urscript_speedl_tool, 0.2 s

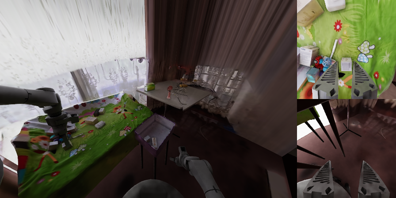R 252 855 390, 0 87 50, 100 1 0, 119. L -587 557 362, -11 99 -10, 72 1 -69, 57. Base. Camera 598, -1 50 87, 100 1 0

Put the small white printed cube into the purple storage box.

speedl(in_tool([0.000, 0.000, 0.000, 0.00, 0.00, 0.00]), a=5) # right
rq_move(2) # right
speedl(in_tool([-0.015, 0.014, 0.044, -0.03, -0.03, 0.00]), a=5) # left
rq_move(135) # left
set_base([0.000, 0.000, 0.00])
